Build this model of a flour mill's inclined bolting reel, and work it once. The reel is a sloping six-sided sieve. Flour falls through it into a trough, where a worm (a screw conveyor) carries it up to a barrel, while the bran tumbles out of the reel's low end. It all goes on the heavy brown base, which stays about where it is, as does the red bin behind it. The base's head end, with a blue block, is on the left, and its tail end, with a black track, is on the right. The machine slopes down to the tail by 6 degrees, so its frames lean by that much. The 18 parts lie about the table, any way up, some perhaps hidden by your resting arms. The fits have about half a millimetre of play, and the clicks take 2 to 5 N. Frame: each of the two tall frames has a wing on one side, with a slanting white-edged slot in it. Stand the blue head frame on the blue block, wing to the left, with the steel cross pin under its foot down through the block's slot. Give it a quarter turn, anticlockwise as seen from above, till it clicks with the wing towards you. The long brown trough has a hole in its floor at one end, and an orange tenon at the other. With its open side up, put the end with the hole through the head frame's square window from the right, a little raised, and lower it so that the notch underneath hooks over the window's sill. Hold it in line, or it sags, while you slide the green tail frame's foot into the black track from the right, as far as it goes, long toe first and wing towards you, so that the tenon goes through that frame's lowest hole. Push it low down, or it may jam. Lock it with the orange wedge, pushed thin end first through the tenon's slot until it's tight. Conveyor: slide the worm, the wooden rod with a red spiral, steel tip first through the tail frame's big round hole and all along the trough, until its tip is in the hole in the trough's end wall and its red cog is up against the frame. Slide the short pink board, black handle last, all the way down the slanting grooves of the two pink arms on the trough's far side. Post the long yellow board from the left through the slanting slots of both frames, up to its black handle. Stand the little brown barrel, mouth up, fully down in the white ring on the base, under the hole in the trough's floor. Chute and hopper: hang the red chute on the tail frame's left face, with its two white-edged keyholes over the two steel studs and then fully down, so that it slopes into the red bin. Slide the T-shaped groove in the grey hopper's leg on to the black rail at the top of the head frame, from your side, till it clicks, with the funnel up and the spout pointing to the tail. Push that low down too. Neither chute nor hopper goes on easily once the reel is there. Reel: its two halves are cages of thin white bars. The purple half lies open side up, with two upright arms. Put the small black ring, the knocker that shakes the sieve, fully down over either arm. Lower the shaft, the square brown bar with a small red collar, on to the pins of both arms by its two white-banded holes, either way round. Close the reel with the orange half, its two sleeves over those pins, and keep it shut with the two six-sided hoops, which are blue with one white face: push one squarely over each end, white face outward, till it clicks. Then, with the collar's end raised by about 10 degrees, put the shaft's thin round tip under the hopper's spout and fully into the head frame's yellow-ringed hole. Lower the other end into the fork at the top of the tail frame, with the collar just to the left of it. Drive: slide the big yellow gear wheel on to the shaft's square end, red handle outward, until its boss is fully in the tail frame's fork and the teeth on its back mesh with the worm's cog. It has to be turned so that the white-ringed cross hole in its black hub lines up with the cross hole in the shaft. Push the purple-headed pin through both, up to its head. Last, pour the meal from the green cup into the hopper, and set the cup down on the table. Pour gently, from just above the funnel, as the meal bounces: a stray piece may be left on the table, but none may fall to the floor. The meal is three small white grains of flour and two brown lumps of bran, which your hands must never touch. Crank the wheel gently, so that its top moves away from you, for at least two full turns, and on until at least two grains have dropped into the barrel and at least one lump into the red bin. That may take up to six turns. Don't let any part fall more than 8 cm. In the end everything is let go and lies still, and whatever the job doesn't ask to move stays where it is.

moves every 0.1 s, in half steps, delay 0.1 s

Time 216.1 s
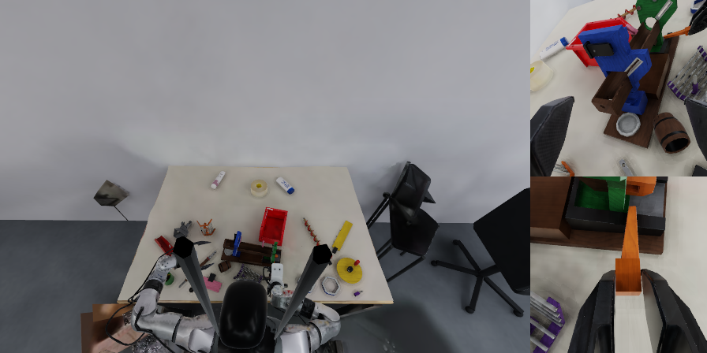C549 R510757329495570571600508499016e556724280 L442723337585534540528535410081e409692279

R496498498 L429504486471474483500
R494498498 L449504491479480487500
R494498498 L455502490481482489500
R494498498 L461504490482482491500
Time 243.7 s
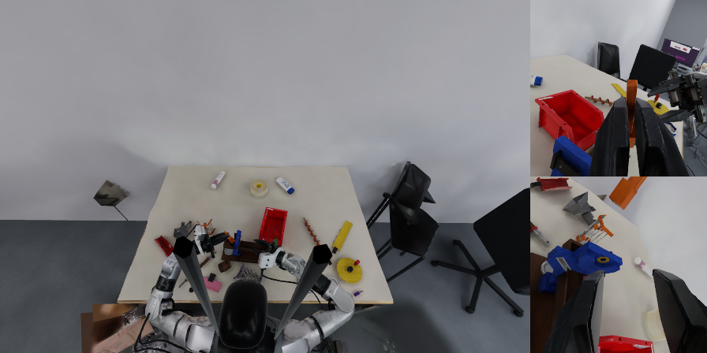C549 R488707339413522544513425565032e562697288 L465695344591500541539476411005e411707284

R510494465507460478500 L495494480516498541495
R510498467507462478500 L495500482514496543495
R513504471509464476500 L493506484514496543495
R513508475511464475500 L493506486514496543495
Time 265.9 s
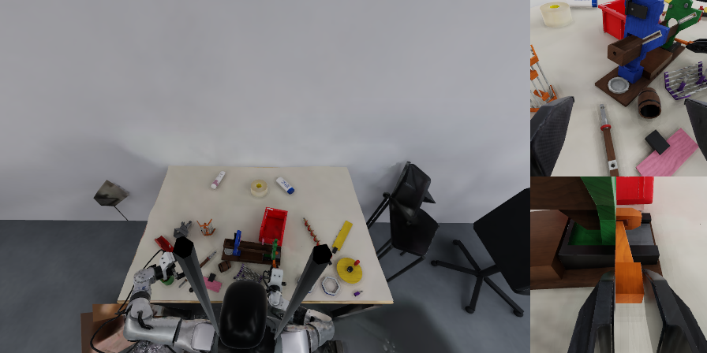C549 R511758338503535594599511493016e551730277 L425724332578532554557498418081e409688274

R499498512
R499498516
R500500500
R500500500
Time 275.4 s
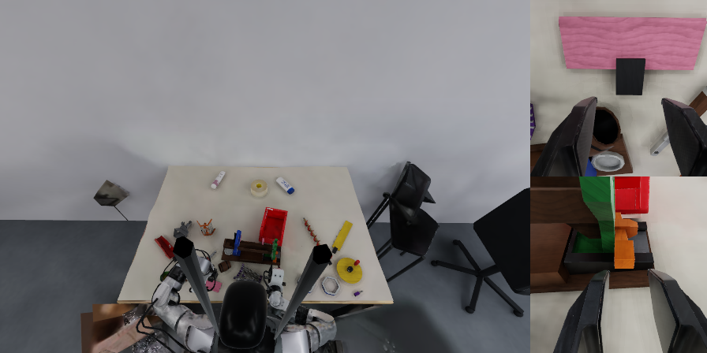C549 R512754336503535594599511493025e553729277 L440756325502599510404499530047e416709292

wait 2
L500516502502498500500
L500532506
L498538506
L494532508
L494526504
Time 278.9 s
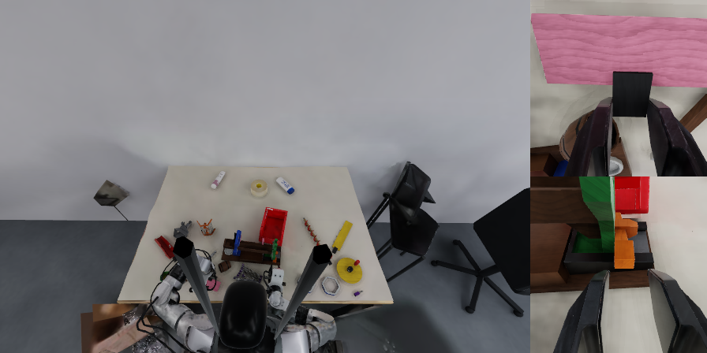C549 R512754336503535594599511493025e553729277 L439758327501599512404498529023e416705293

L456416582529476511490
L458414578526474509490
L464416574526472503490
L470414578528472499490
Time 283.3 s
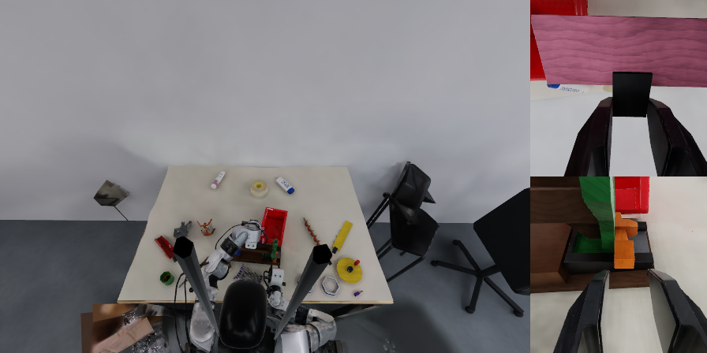C549 R512754336503535594599511493025e553729277 L486727376497572569401489506023e457696315

hold
hold
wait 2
L500502498
L500506494
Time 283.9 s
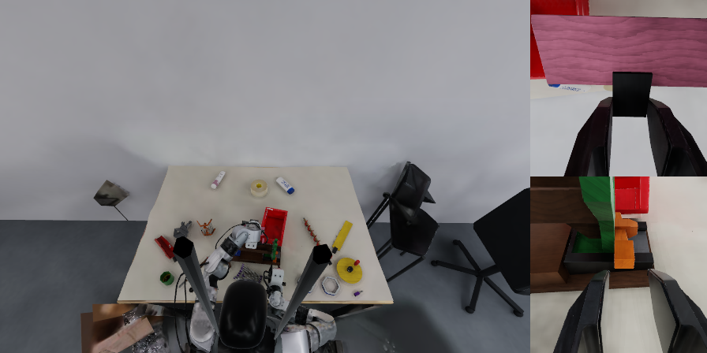C549 R512754336503535594599511493025e553729277 L486726376497572569401489507023e457696315

L500508492
L498510492
L498508492
L498510494
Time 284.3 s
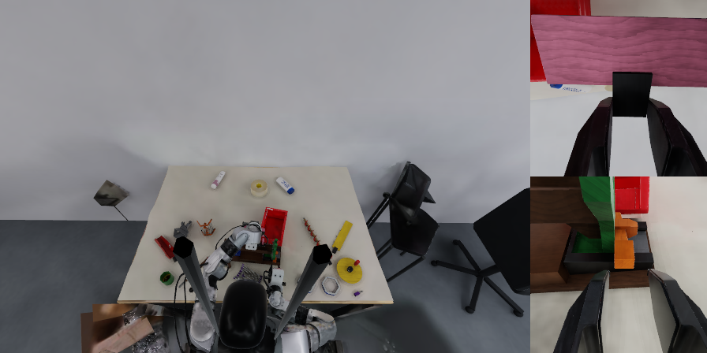C549 R512754336503535594599511493025e553729277 L487727374497572570401488507023e456698315

L498508494
L498508496
L498508496
L496508496
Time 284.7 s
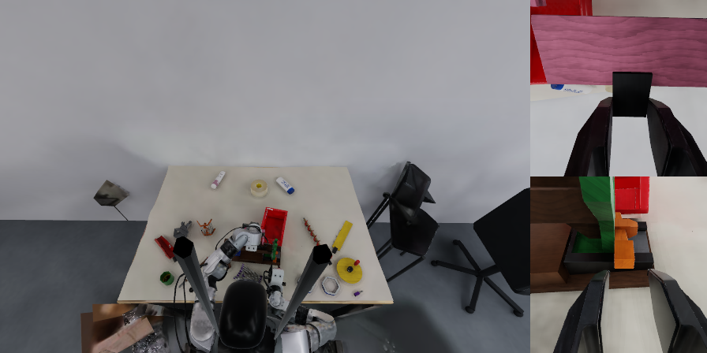C549 R512754336503535594599511493025e553729277 L487728373497572570401488507023e455699315

L496510494
L496510492
L497512490
L497516488498502500490
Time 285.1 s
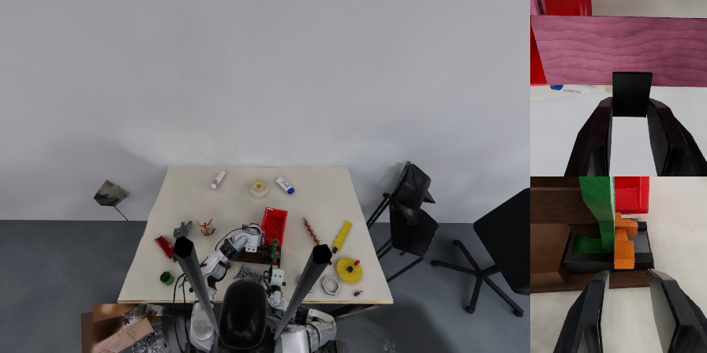C549 R512754336503535594599511493025e553729277 L487728372497571570401489507023e454700315

L497516488
L500500500500500500490
L500500500
hold
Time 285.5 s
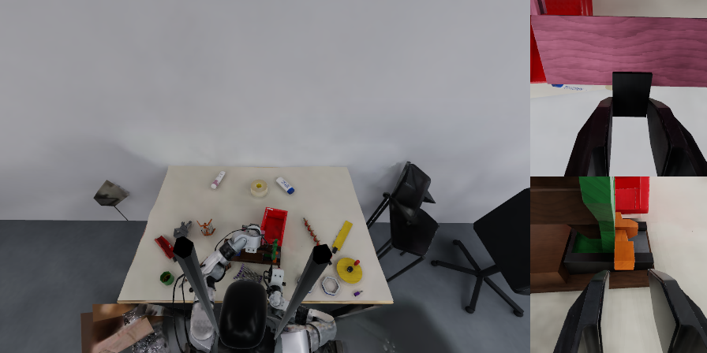C549 R512754336503535594599511493025e553729277 L487728372497570571401489507023e453701315

hold
hold
L498502502
L498502504
L498502504498500500490
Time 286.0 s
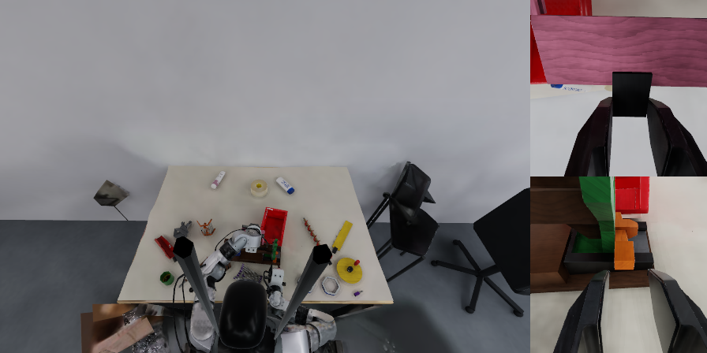C549 R512754336503535594599511493025e553729277 L487728372497571571401489507023e454700315

L498502506
L498502506496500500490
L498502508
L496502504
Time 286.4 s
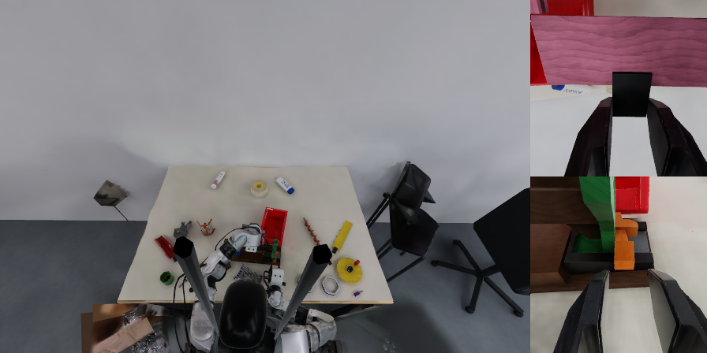C549 R512754336503535594599511493025e553729277 L487729373498572569401490507023e454700315

L496502502
L496502498
L496504498
L494506496
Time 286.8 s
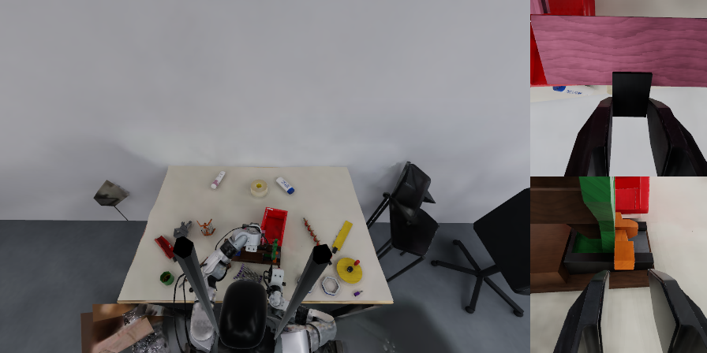C549 R512754336503535594599511493025e553729277 L487729373498572569401490508023e455700315

L494508496
L494510494
L494512494
L493516490
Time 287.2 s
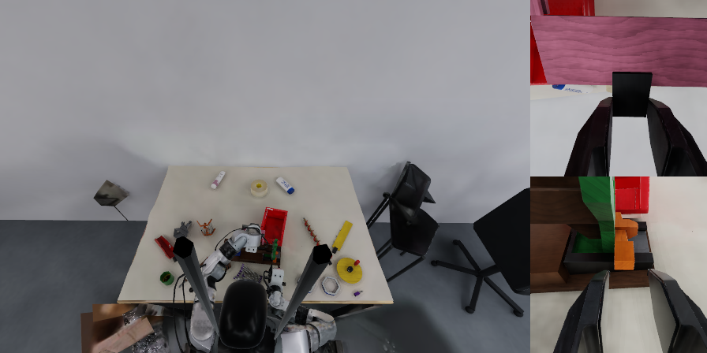C549 R512754336503535594599511493025e553729277 L487729372498571570401490507023e454701315

L493520486
L493520486
L493524484494502502490
L500500500500500500490
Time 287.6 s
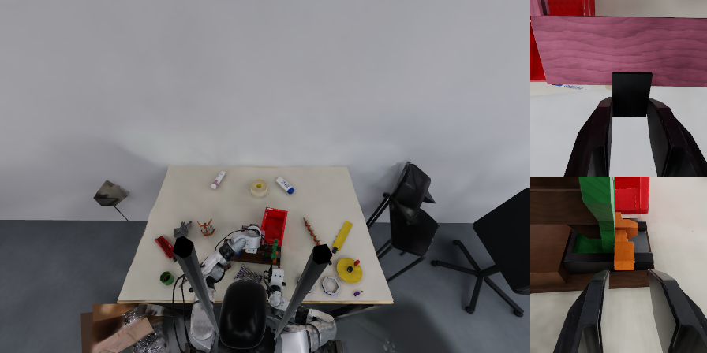C549 R512754336503535594599511493025e553729277 L487728372498569572401491506023e453702314

L500500500
hold
hold
hold
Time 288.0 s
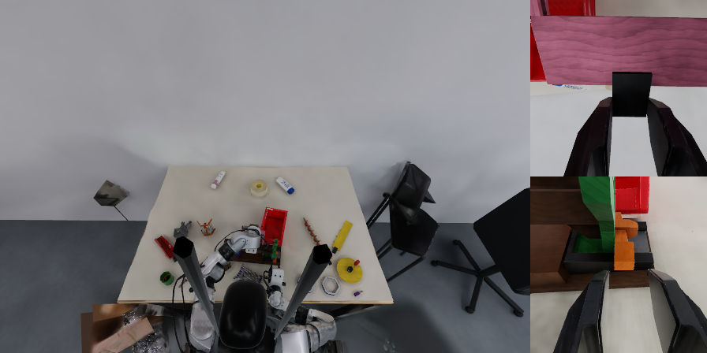C549 R512754336503535594599511493025e553729277 L487728372498570572401492506023e453702314

L500502500
L500500502
L500500504498502502490
L500498504
L498498506498502504490
L496498506
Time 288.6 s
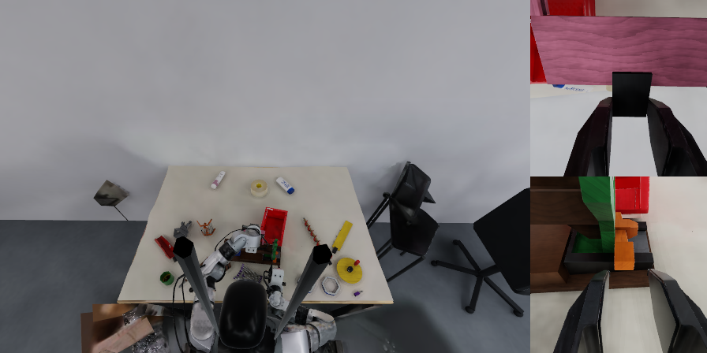C549 R512754336503535594599511493025e553729277 L487728372498571570401490508023e453701315

L494498508
L494496508500498502490
L494496506
L496498504
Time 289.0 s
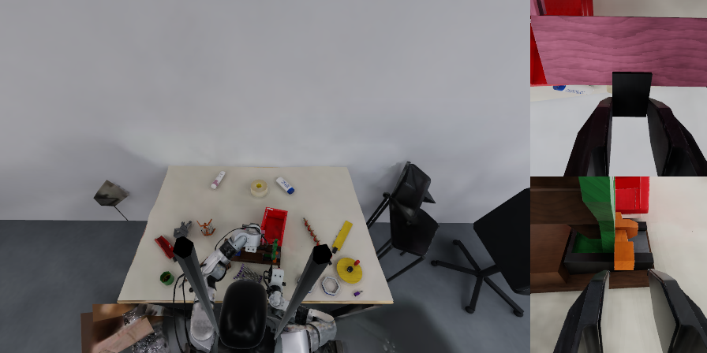C549 R512754336503535594599511493025e553729277 L487728373497572569401489508023e454700315

L496500502
L494500500
L494502500
L494504498
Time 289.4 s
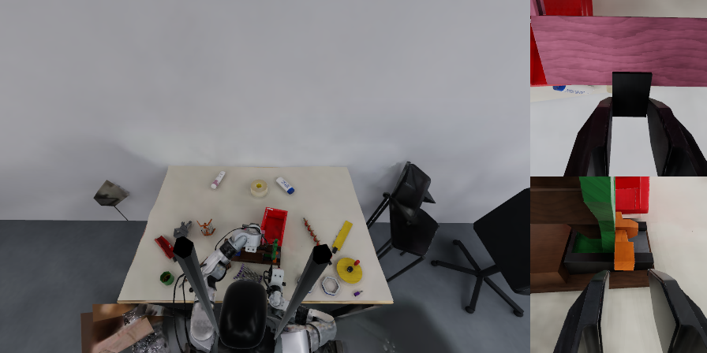C549 R512754336503535594599511493025e553729277 L487729372497572570401488509023e454700315

L496504500500500498490
L498502502
L500500502
L500498500
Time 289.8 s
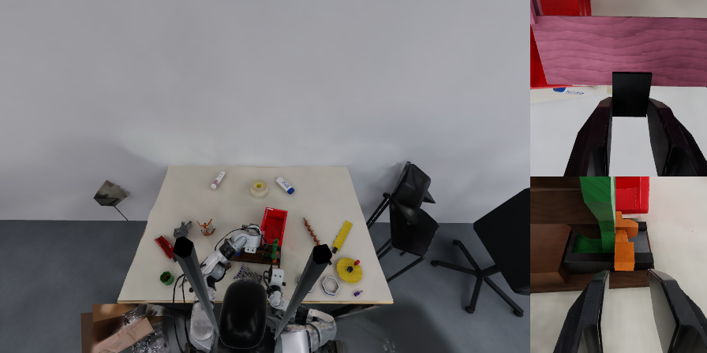C549 R512754336503535594599511493025e553729277 L486729372498572570401488509023e454700315

L498498498500498500490
L496498498500496502490
L498498500
L498502500
